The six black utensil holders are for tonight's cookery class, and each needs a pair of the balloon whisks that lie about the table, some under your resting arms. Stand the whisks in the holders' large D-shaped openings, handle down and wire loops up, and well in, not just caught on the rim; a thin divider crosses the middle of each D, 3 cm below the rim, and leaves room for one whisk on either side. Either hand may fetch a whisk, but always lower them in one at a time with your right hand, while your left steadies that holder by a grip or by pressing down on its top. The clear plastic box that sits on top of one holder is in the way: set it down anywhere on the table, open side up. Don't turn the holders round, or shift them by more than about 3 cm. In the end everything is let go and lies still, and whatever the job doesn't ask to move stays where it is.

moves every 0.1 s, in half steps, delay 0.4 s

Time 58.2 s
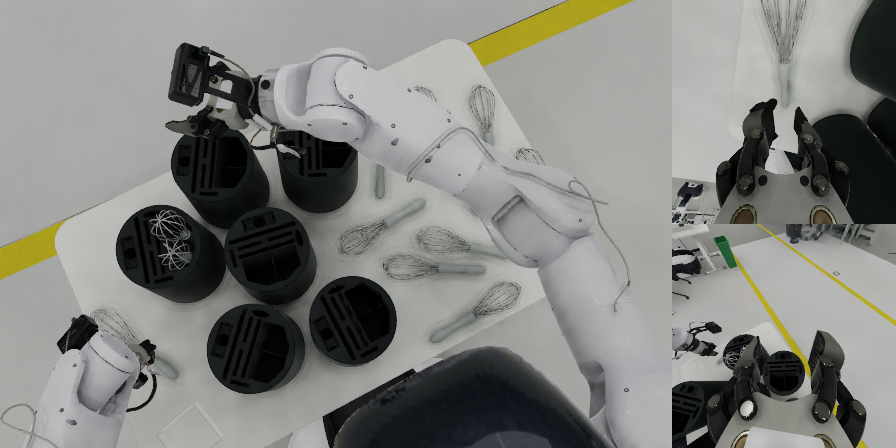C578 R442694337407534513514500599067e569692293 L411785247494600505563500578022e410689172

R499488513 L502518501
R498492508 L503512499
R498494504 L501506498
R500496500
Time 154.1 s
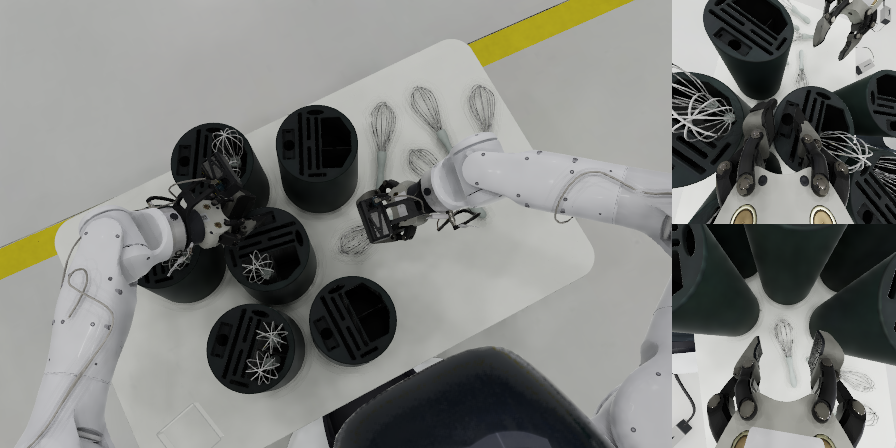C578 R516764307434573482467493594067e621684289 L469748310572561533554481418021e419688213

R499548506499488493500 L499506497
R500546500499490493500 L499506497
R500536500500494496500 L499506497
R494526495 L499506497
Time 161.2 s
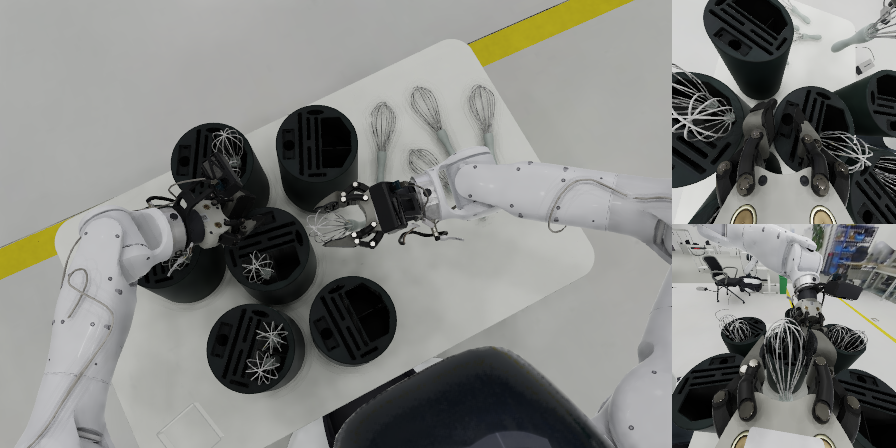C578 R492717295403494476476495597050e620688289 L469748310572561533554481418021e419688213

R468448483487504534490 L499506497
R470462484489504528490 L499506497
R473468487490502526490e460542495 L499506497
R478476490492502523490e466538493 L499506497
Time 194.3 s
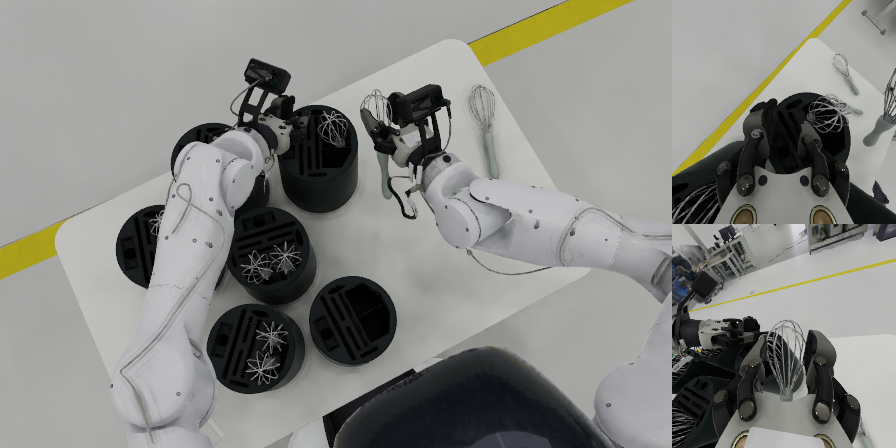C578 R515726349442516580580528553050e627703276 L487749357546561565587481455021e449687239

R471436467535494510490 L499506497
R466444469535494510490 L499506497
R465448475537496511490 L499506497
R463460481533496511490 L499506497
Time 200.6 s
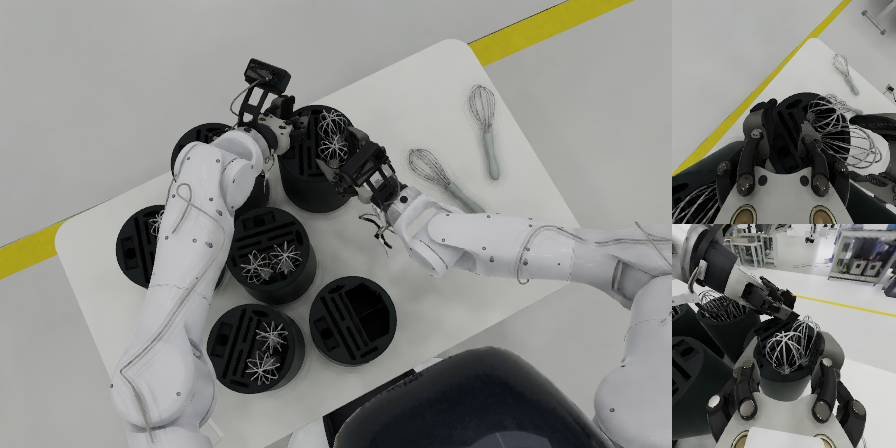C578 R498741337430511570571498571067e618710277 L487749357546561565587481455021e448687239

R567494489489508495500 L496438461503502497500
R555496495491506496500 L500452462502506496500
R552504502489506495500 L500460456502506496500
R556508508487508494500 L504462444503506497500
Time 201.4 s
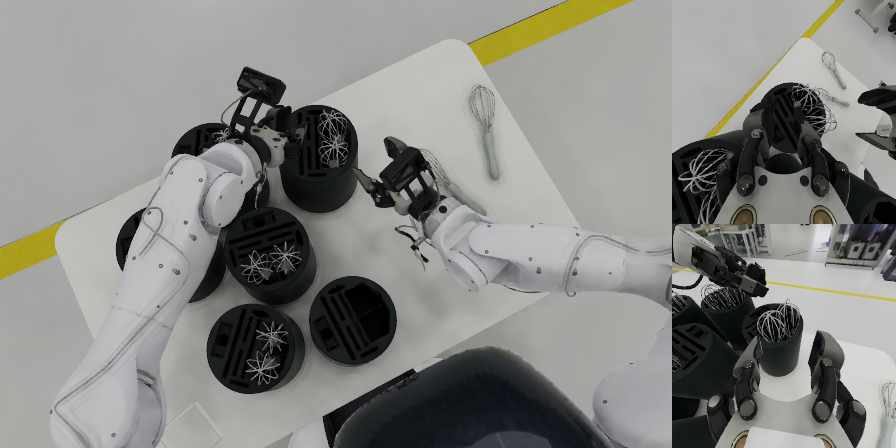C578 R516739332435522573575503566067e632701273 L486736344549560563586480452021e432683230

R556518522486510491500 L512484431502506496500
R540512514489508495500 L508488453
R536512517491508496500 L510492454503506497500e479510464
R544520520487510494500 L514492441503508497500e476512456
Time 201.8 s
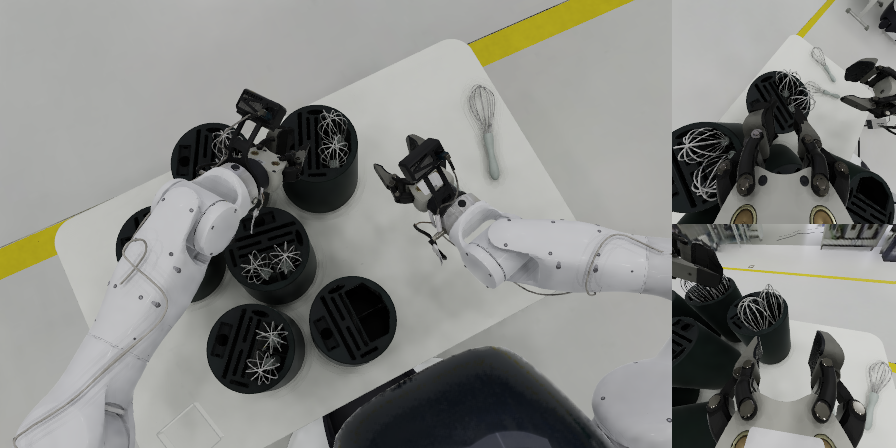C578 R526742335440531574579505561067e637696271 L488733332553559561583480448021e423683221

R554524527486512491500 L518494429502506496500
R537514519492508494500 L510494454
R535512520491508496500 L513496453503506497500
R544520525487510494500 L516498441503506497500
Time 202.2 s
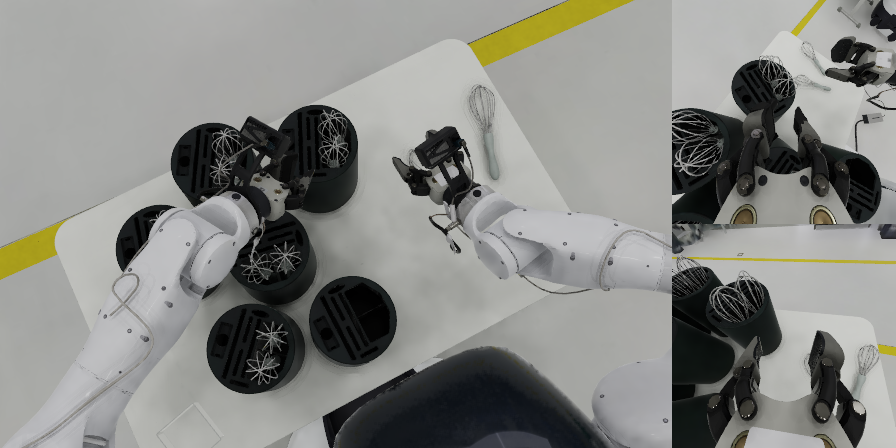C578 R534746338447540574583507555067e640693270 L490731321556557560580479444021e418683213

R552522531488512492500 L518504429502508496500
R536514521492508494500 L514502451
R535514520491508496500 L513502453501504498500
R541520526489510495500 L516502441503506497500
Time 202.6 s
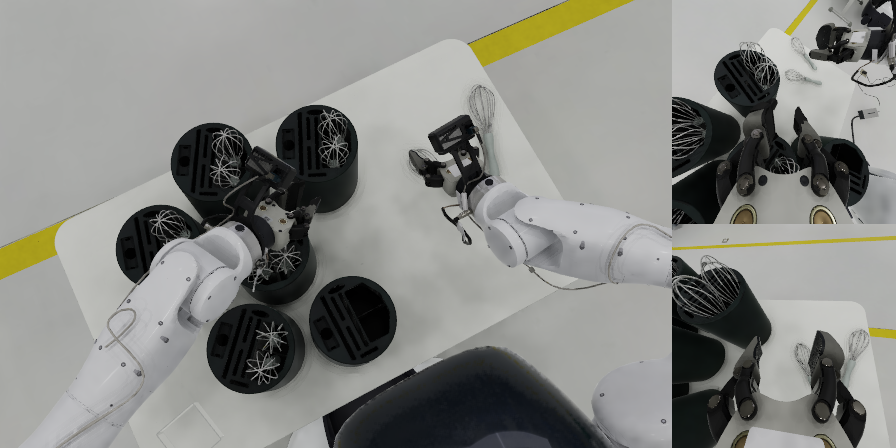C578 R543750343454549574587508549067e642690269 L493731309559555559578479441021e414684205

R551524532488512492500 L519506430502506496500
R534514522492508494500 L514504451
R533514524492510494500e500508496 L516504452501506498500
R540522527489512495500e497510497 L516504441503506497500e493508457
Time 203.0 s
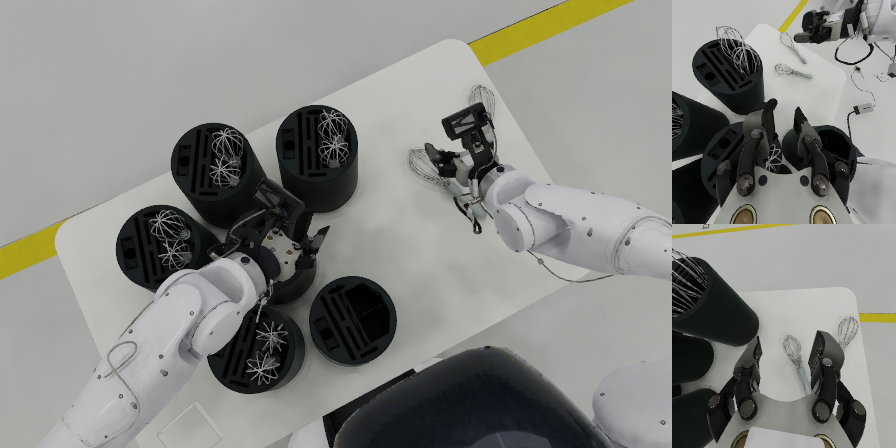C578 R551755347461557572590508542067e642689269 L497731298563553557575479437021e411684198

R547528531487514494500 L519510430502506496500e495510449
R531520519491508496500 L515504454
R529516522493508497500 L515506454503504499500
R536524528490512493500 L518508442503506497500
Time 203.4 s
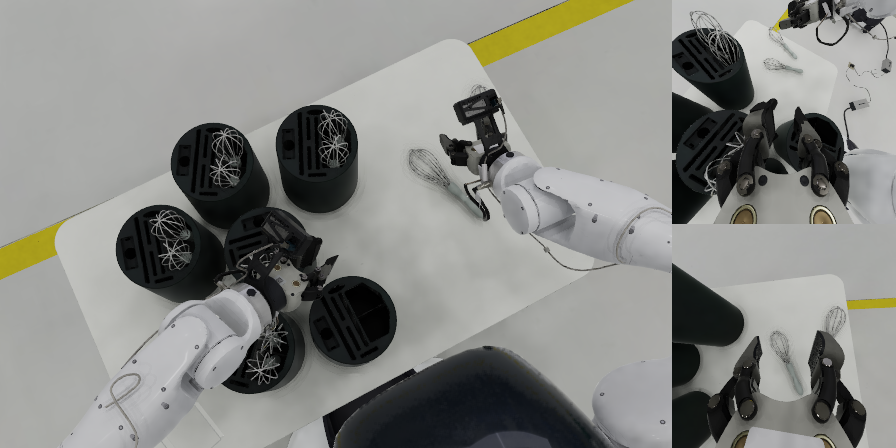C578 R559759352469564570593507535067e642689269 L500733286566552555572478434021e409684191

R544528534490514493500 L520514428502506496500
R525518523493508497500 L513510453
R528524524492508494500 L515514454501504498500
R538534533490512493500 L516516446501506498500
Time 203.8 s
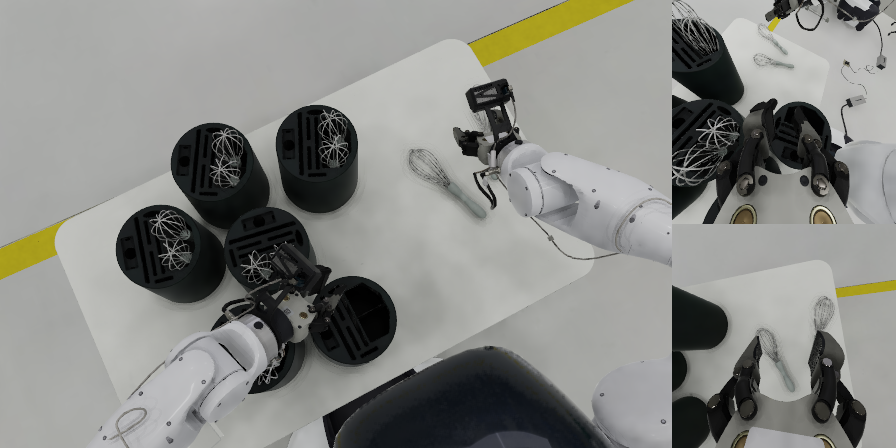C578 R567765357477571567596505527067e641690270 L504734275568550553569479431021e408684183

R536532532492512494500 L516516446499506497500
R531534534492510494500 L515518454
R526538534491508496500 L513524458501502498500
R520528529495508497500 L510520465
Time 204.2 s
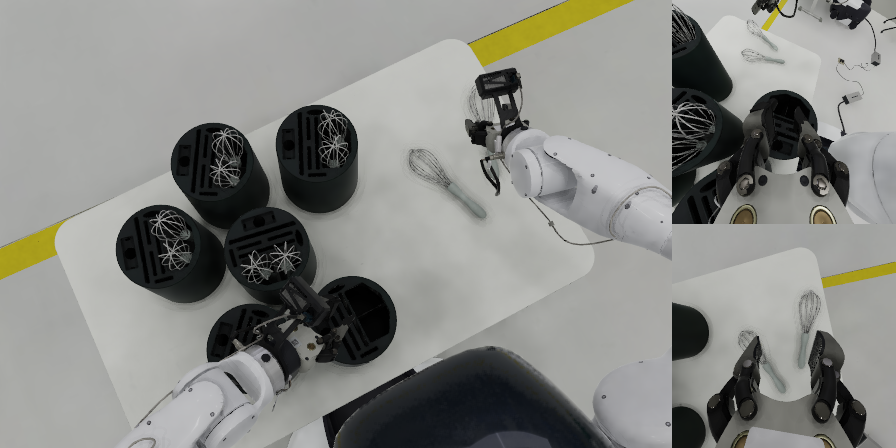C578 R574771362486576563598502519067e638693272 L507737263571548552566479428021e408684177

R511524523496506498500 L506520478
R506526520 L503520488501502498500
R504524520498502499500 L502522490
R504518515 L501518494
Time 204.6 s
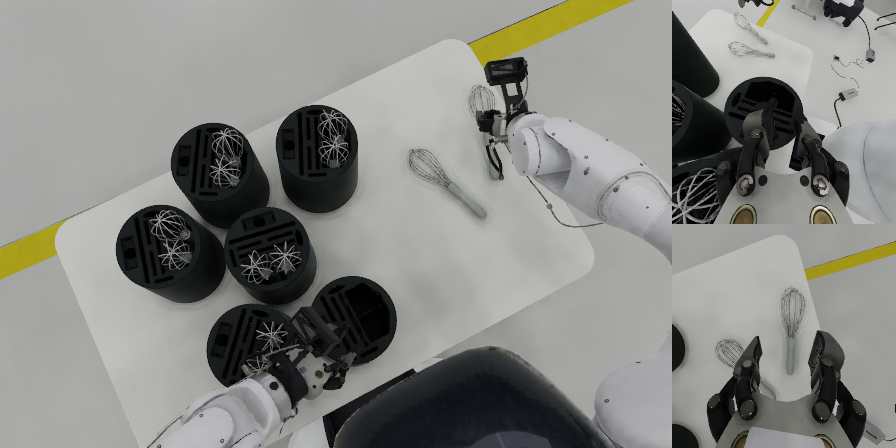C578 R580778369493580559599500512067e633696275 L509741255572547550565479427021e408684173

R499514513 L501514498
R498512510 L500512504
R496512509 L500510504
R496510509 L500510504e503512497
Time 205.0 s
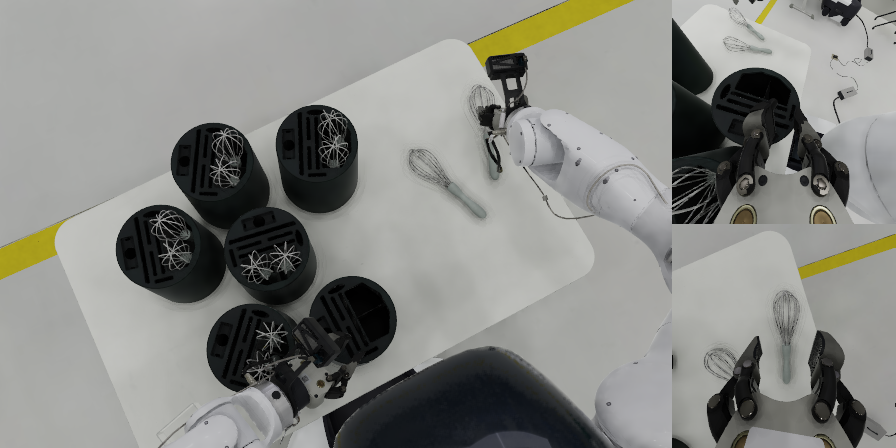C578 R582782372494581558599499510067e630699277 L510745253573546550564478426021e409685172

R496510509 L498510504e503512497
R496510509 L498510504
R497506505 L497510503
L495510502
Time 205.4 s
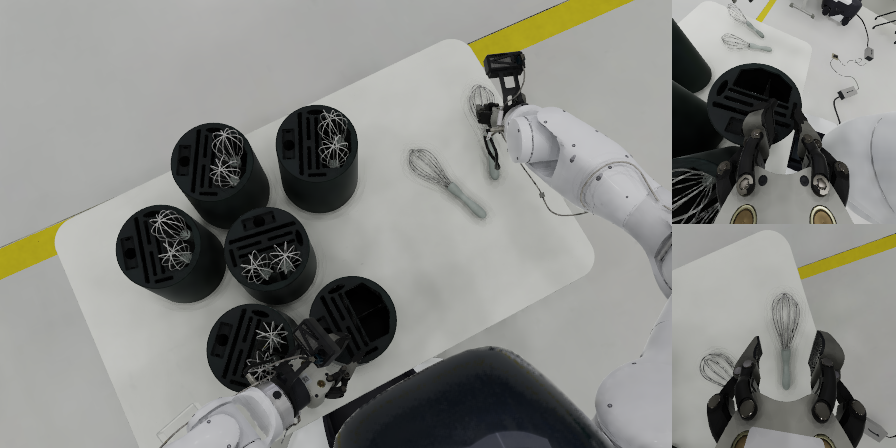C578 R581785374494581558599499510067e628700278 L510747253573546550564478426021e409686172

L495510502
L496510500
L496510500
L494510499
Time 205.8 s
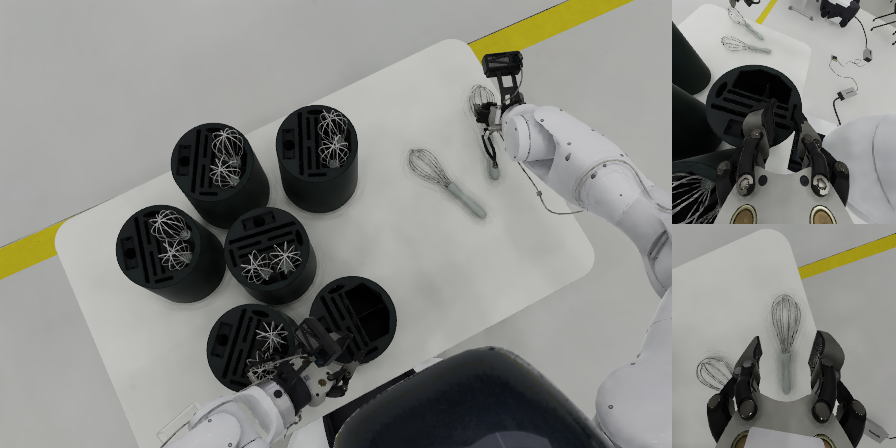C578 R581786375494581558599499510067e625702279 L511747253574545550563478426021e409687172

L494510499
L496510500
R500520515 L496510500
R500540529 L494510499
R497546530 L494510499
R495540526 L494510499
R494532522 L494510499
R497526516 L494510499
R498520514 L494510499
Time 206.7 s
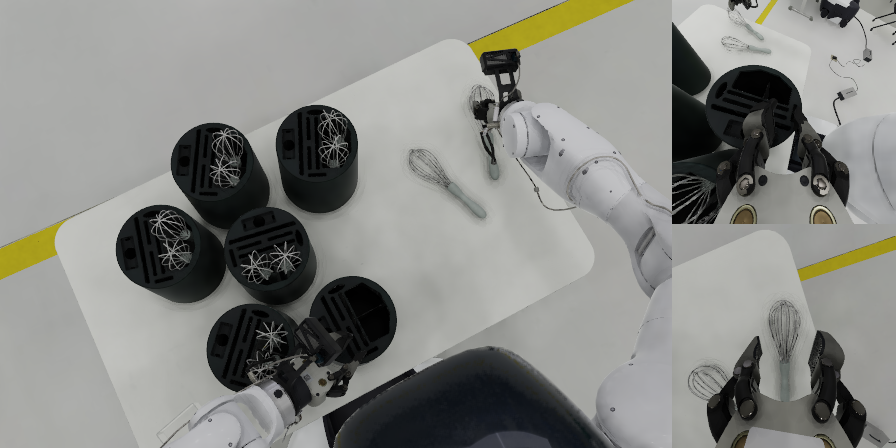C578 R581792380494581558599499511067e620704280 L511747253574545550563478426021e409687172

R497516512 L494510499
R498514510 L494510499
R498514508 L493510501
R498512508 L494510499
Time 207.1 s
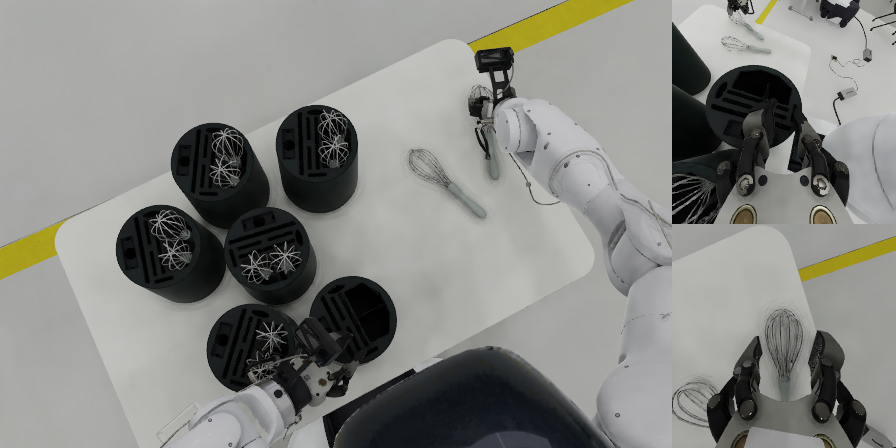C578 R581798383494581558599499511067e612707283 L511747253574545550563478426021e409688172

R498512508 L494510499
R497510507 L493510501
R498506504 L493510501
L494510499
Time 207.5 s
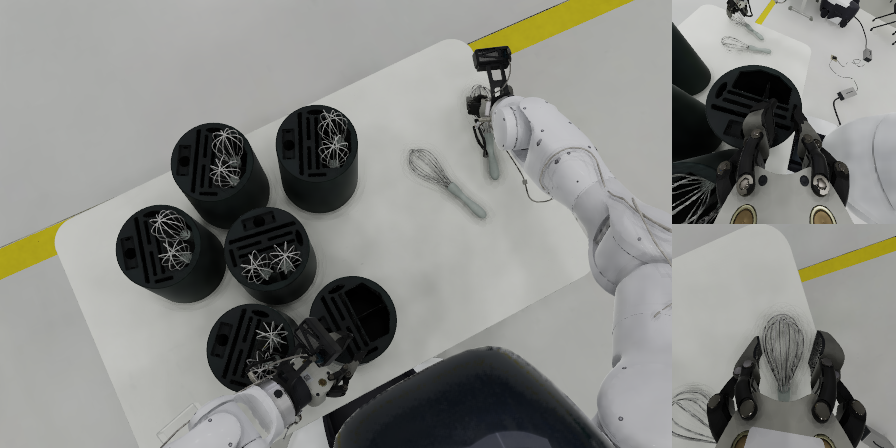C578 R580800385494581558599499511067e607708284 L511747253574545550563478426021e409688172

L494510499
L493510501
L493510501
L494510499
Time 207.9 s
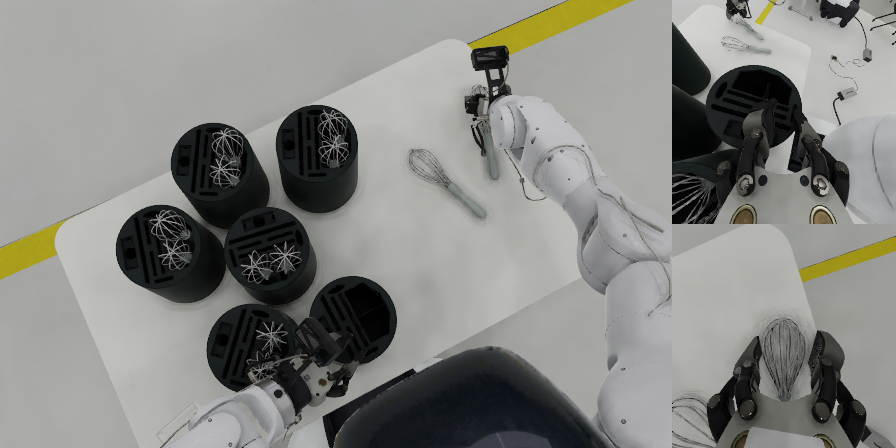C578 R580802386494581558599499511067e604709284 L511747253574545550563478426021e409688172

L494510499
L493510501
R500500500500500500460 L493510501
R500500500500500500460 L494510499
R500500500500500500460 L494510499
R500500500500500500460 L493510501
R500500500500500500460 L493510501
R500500500500500500460 L494510499
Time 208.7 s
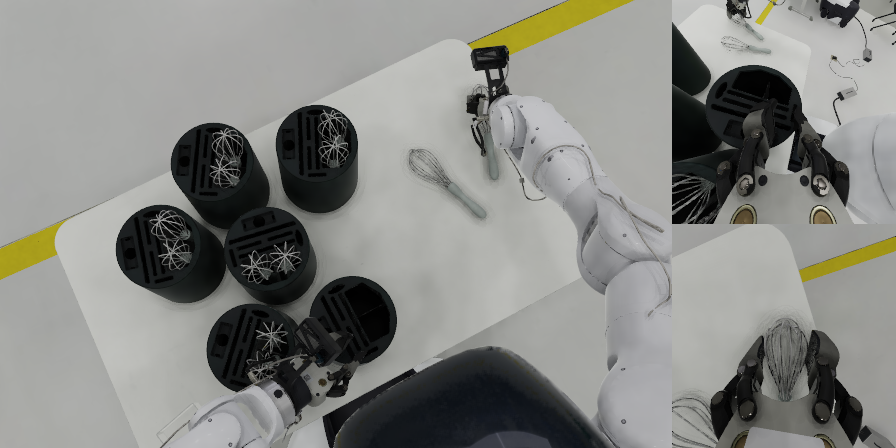C578 R580801386494581558599499511051e604709284 L511747253574545550563478426021e409688172

R502478496 L494510499
R503458493501502498490 L493510501
R504434482500498500490 L493510501
R497420468498492504490 L494510499
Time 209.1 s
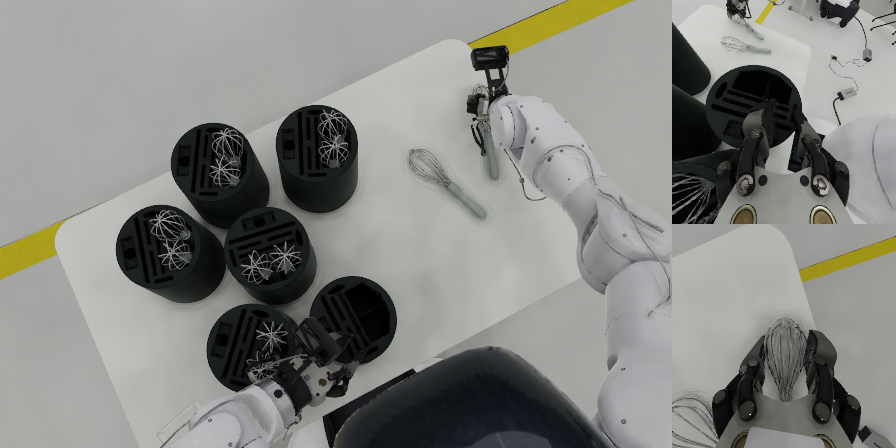C578 R580801386494581558599499511051e606708284 L511747253574545550563478426021e409688172

R488410450498482508490 L494510499
R481408436497474512490 L493510501
R475416425498470514490 L493510501
R472422423497468516490 L494510499
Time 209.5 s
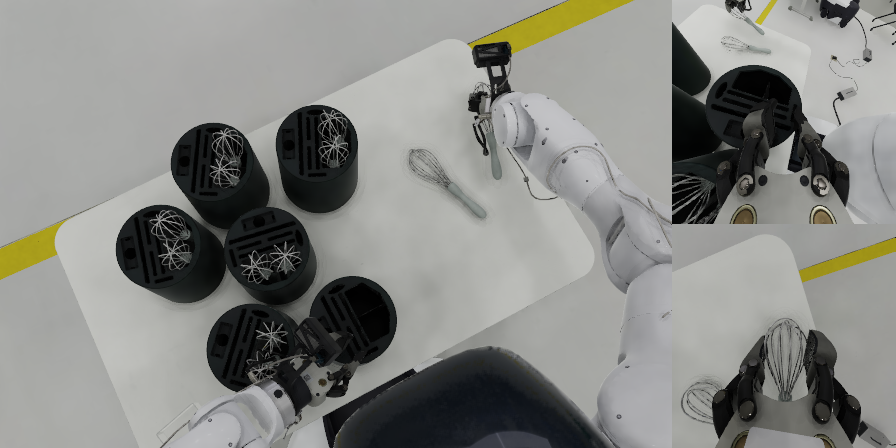C578 R578790382492581557599500513051e617704282 L511747253574545550563478426021e409688172

R471434420497466516490 L494510499
R472438423499466517490 L493510501
R470444422501466518490 L493510501
R469446424502466519490 L493510501
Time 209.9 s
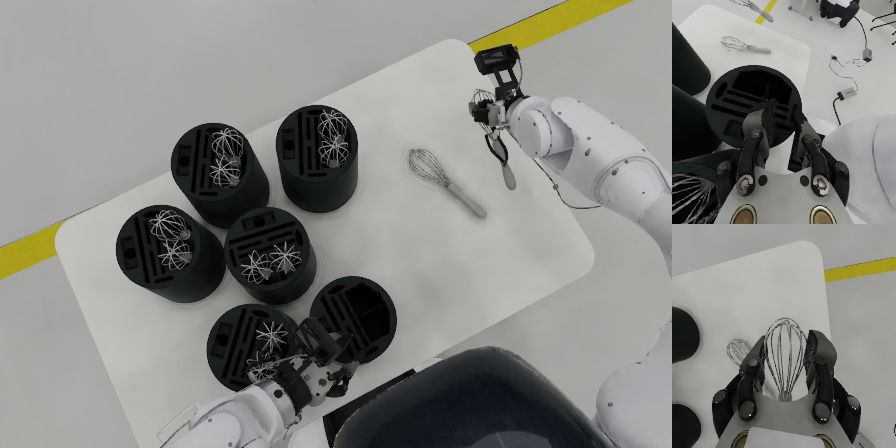C578 R571773367471581551593512534051e634694276 L511747253574545550563478426021e409688172

R468448426502468519490 L493510501
R468450426502468519490 L493510501
R469456433503472517490 L494510499
R474462442504476515490 L493510501
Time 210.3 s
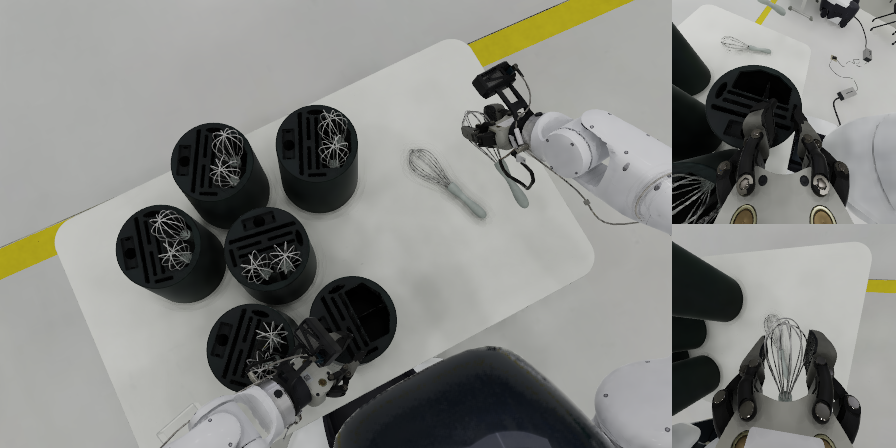C578 R563761351448575541579524557051e643684270 L511747253574545550563478426021e409688172

R479470451503480512490 L493510501
R480472449503480512490 L494510499
R475468444504478515490 L493510501
R479472451502482514490 L493510501
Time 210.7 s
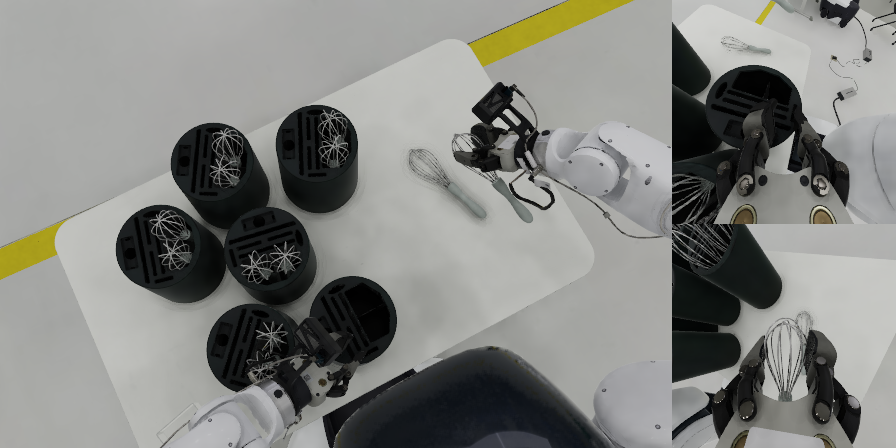C578 R555751337430565530561532573051e648678265 L511747253574545550563478426021e409688172

R479472451502482514490 L493510501
R474468446505478518490 L493510501
R476470452504480515490 L493510501
R475468444505480518490 L493510501
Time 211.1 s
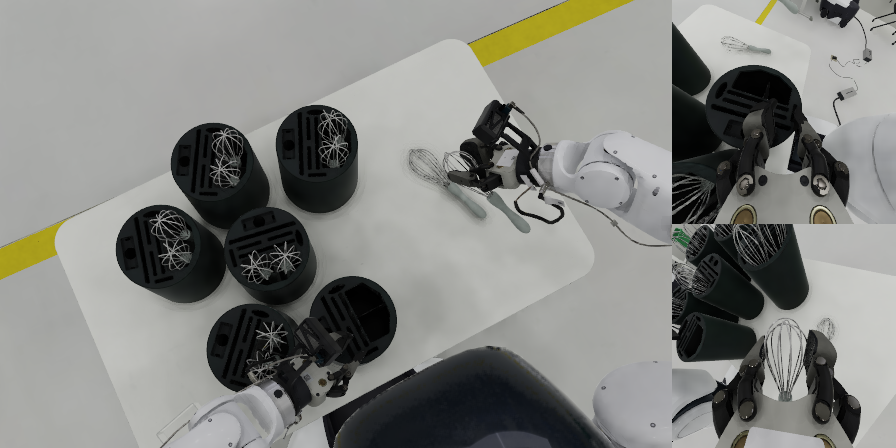C578 R550744327420556520546536581051e650675263 L511747253574545550563478426021e409688172

R466456431507476523490 L493510501
R465456424506472525490 L493510501
R464454426507472528490 L493510501
R463454428507476528490 L493510501
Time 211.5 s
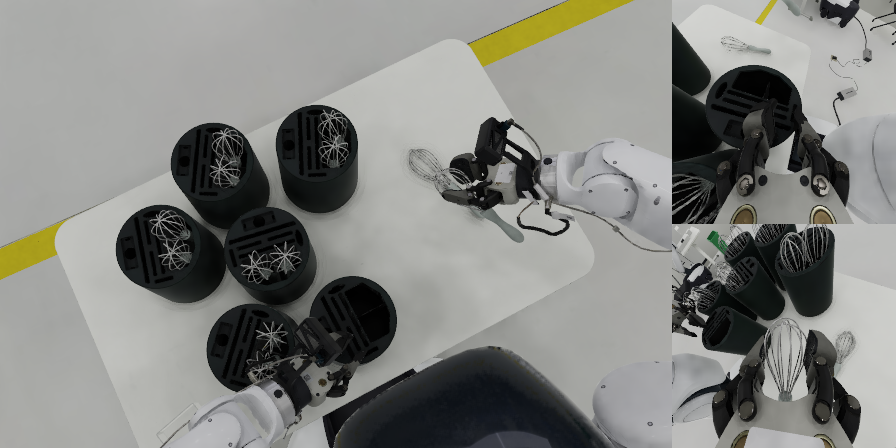C578 R544737316411544510528537589051e650673262 L511747253574545550563478426021e409688172

R462454425507476528490 L493510501
R464454426506474529490 L493510501
R465454429505474531490 L493510501
R466454431505476531490 L493510501
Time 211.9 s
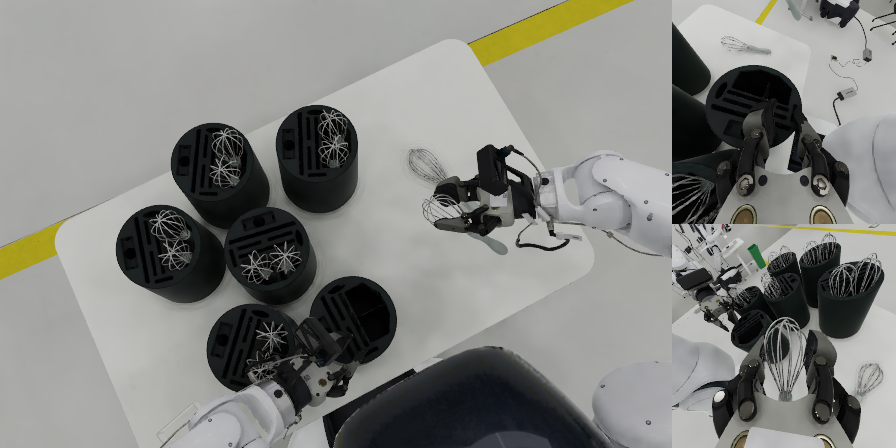C578 R537727301404526494503534594051e650673262 L511747253574545550563478426021e409688172

R468454432505478531490 L493510501
R469454433503478532490 L493510501
R471454434503476532490 L493510501
R472456436503476532490 L493510501
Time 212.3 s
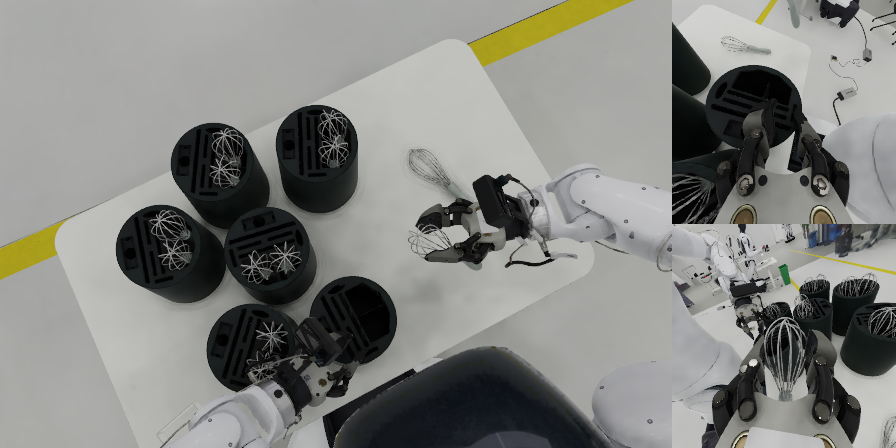C578 R531717287403505477479527594051e649677264 L511747253574545550563478426021e409688172

R473458439502478534490e473564510 L493510501
R473464444502480534490e468568507 L493510501
R476470452499484530490 L493510501
R481478465499488522490 L493510501
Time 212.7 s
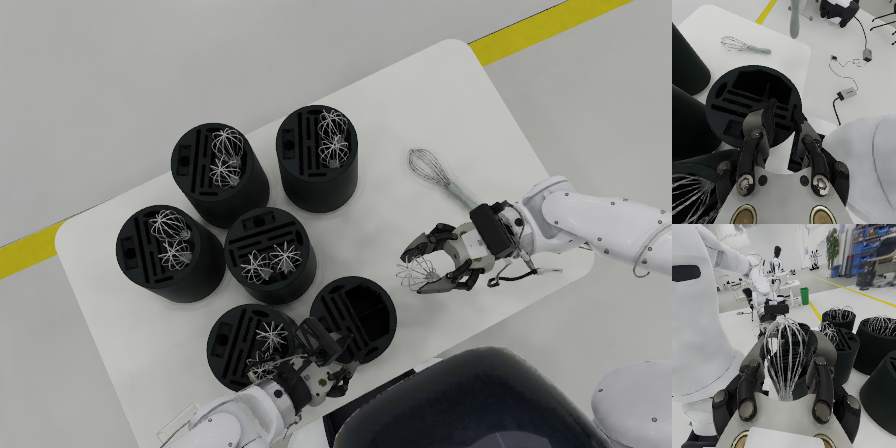C578 R525708273409485460458516589051e645686266 L511747253574545550563478426021e409688172

R485484471501490518490 L493510501
R488488473501492518490 L493510501
R489490475500492515490e477516516 L493510501
R489492482499494513490e478508519 L493510501
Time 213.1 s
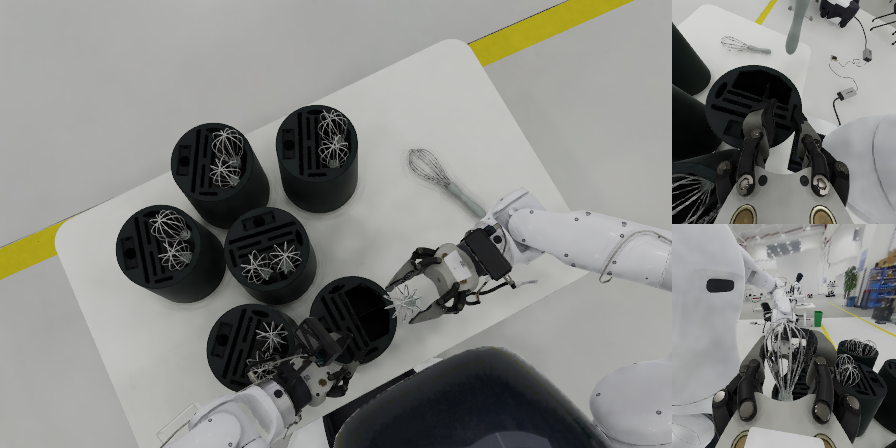C578 R521702263420468450445506584051e640696268 L511747253574545550563478426021e409688172

R493496490499496506490 L493510501
R494498493499498506490 L493510501
R493498490501496507490 L493510501
R492496488500496509490e484502515 L493510501
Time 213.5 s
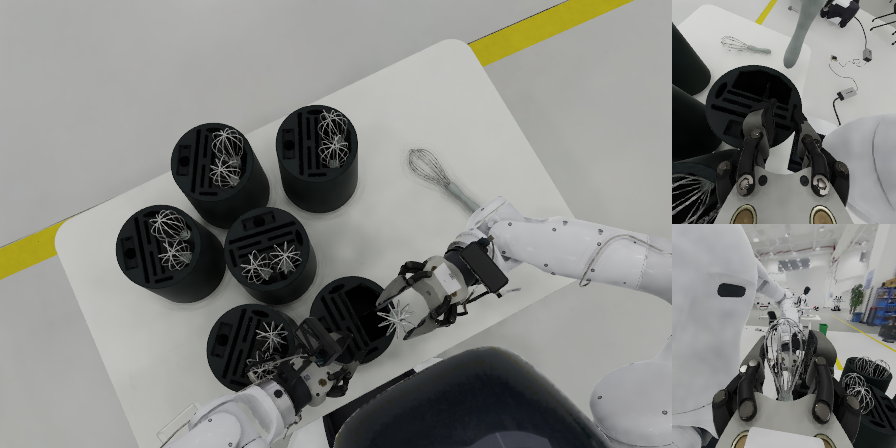C578 R520700258427460445440499580051e636701270 L511747253574545550563478426021e409688172

R493496486500496509490e483498517 L493510501
R493498486501496507490 L493510501
R494498493 L493510501
L493510501
